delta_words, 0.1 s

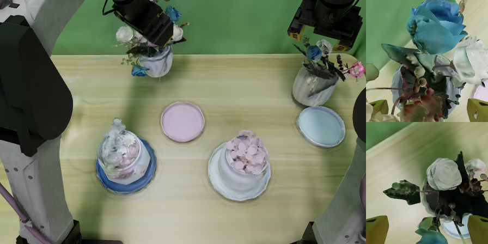R 291 413 426, 23 96 19, 86 -10 -50, 68. L -77 419 466, 22 93 28, 74 2 -67, 68. Camera 589, -1 88 48, 100 1 0

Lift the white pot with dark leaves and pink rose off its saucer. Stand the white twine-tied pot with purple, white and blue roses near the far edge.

R right 4 up 2 near 1 tipnear 5 tipright 7 open 26 L left 5 down 42 away 1 tipnear 3 tipleft 2 close 41
